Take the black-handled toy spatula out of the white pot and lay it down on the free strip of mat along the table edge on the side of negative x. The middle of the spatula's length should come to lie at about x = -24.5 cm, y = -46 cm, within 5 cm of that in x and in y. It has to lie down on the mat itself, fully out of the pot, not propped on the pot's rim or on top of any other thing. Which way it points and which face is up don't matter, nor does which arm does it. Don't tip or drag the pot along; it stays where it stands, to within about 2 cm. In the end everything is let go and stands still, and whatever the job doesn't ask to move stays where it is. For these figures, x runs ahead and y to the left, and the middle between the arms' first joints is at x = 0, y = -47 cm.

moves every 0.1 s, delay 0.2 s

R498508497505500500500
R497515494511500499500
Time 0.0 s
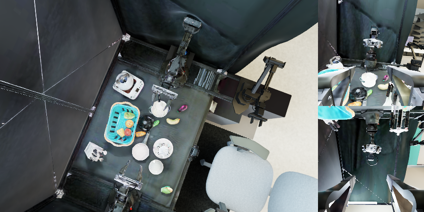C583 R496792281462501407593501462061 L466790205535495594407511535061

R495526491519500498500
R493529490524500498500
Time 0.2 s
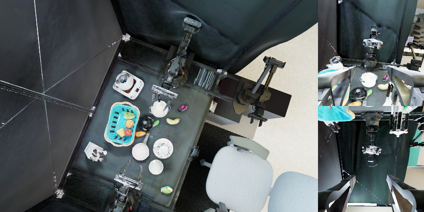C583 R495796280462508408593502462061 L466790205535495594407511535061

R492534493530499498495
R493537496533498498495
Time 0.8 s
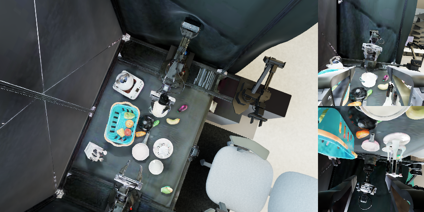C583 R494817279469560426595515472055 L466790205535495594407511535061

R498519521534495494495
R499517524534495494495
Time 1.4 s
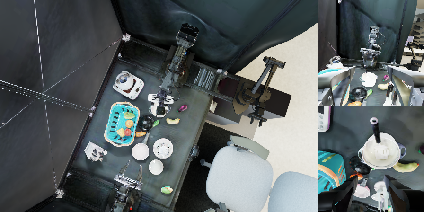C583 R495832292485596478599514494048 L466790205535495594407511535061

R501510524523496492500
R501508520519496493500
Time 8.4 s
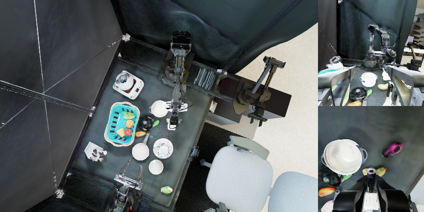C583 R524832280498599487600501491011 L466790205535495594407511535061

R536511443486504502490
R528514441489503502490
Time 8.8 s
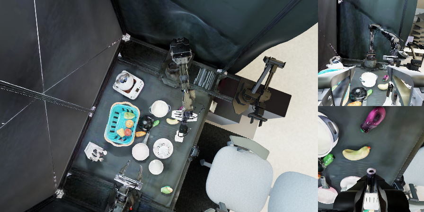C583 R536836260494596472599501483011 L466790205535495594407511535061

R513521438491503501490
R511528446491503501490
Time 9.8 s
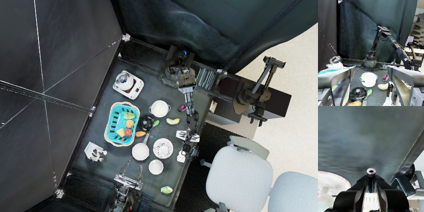C583 R540862230490590458597500477011 L466790205535495594407511535061

R505507505
R504504505
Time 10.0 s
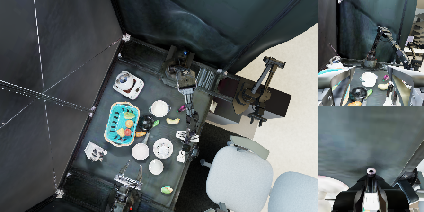C583 R541864230490590458597500477011 L466790205535495594407511535061

R504503505
R504503505
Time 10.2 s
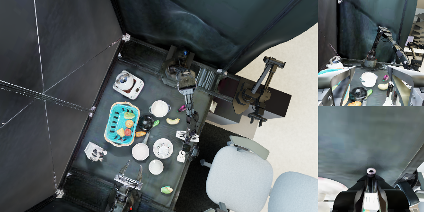C583 R541865230490590458597500477011 L466790205535495594407511535061

R504503505
R504501503
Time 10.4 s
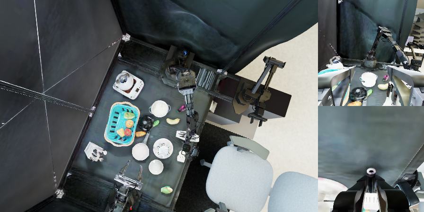C583 R541865231490590458597500477011 L466790205535495594407511535061

R502500502
hold
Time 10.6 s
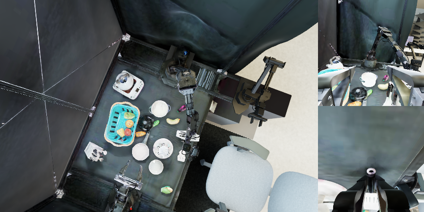C583 R541865231490590458598500478011 L466790205535495594407511535061

hold
hold
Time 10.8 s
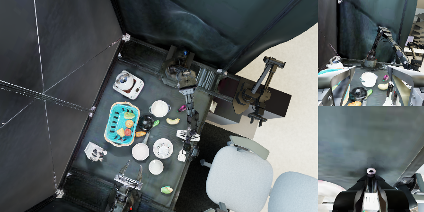C583 R542866231490590458598500478011 L466790205535495594407511535061

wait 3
R500499499500500499514
R500499499500500500514
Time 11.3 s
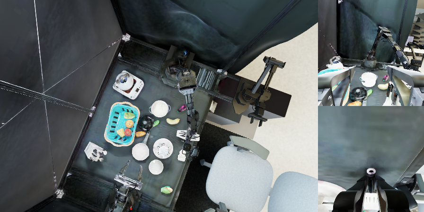C583 R542866232490590458598500478011 L466790205535495594407511535061

R499499500500500500511
R500498499
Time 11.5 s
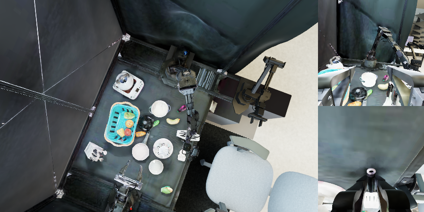C583 R542866232491590458597500478023 L466790205535495594407511535061

hold
hold
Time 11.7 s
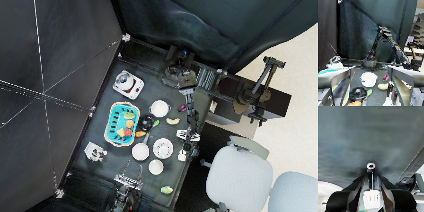C583 R542866232490590458597500478024 L466790205535495594407511535061

hold
R499490501
R500481503
R502469505
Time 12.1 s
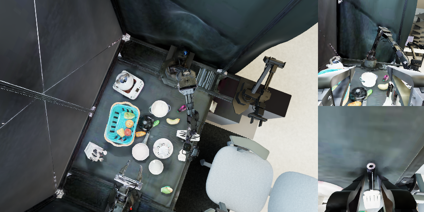C583 R542865232490591459598500478024 L466790205535495594407511535061

R503464507
R505460514499500500507
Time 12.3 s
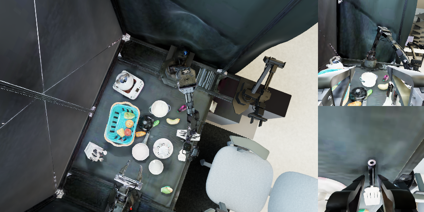C583 R541861233490591459597500478024 L466790205535495594407511535061

R507457518499500500507
R507461522500500500510
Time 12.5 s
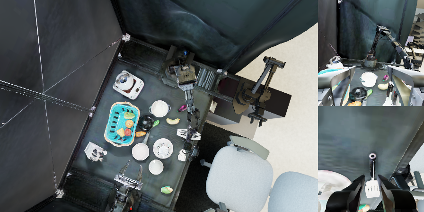C583 R542854235490590458597500477026 L466790205535495594407511535061

R506466523500499500506
R505472521500499500507
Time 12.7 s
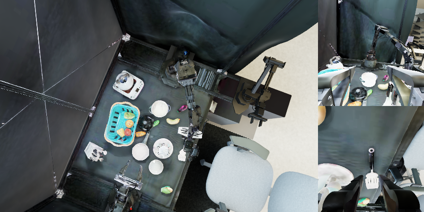C583 R543846238490590458597500477033 L466790205535495594407511535061

R505476519501500500505
R504487512
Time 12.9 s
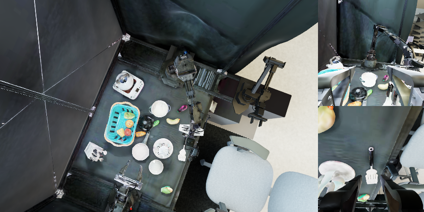C583 R544840242491590457598500478037 L466790205535495594407511535061

R502496506
R500502503
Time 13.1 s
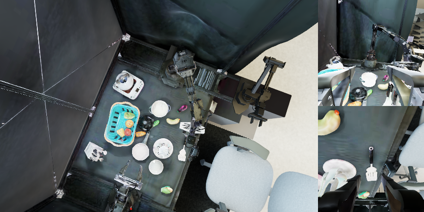C583 R545836244491590457597500478040 L466790205535495594407511535061

R501503501
R501502501
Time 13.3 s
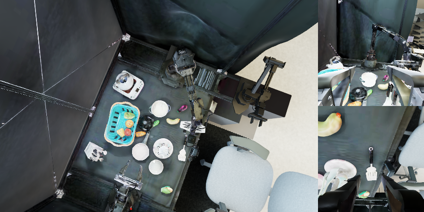C583 R545836244491590458597499477040 L466790205535495594407511535061

R501503501
R501503501
R500503500
R500503500
hold
R500503500
hold
R500502500
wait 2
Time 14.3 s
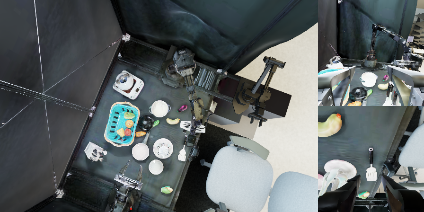C583 R545836245491590458597500478040 L466790205535495594407511535061

hold
hold
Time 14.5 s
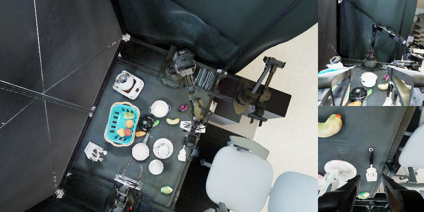C583 R545836245490590458597500478040 L466790205535495594407511535061

hold
hold
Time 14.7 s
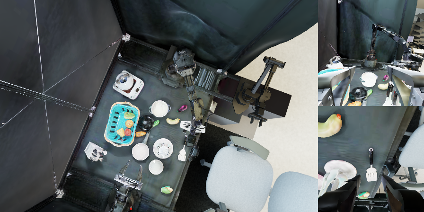C583 R545836245490590458597500478040 L466790205535495594407511535061

hold
hold
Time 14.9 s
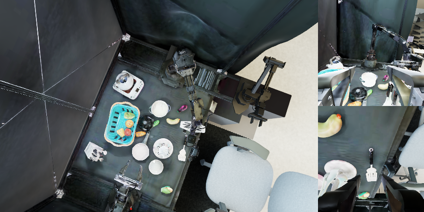C583 R545836245490590458597500478040 L466790205535495594407511535061

hold
hold
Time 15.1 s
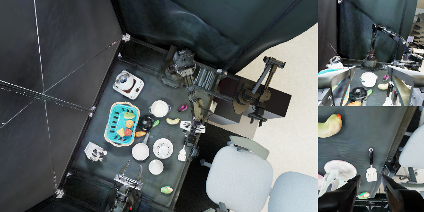C583 R545836245490590458597500478040 L466790205535495594407511535061

hold
hold
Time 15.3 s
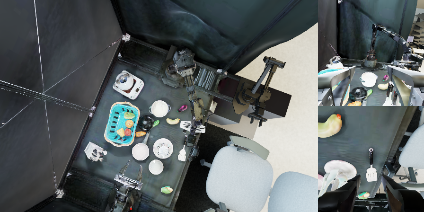C583 R545836245490590458597500478040 L466790205535495594407511535061

hold
hold
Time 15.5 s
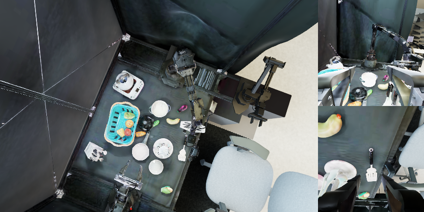C583 R545836245490590458597500478040 L466790205535495594407511535061

done
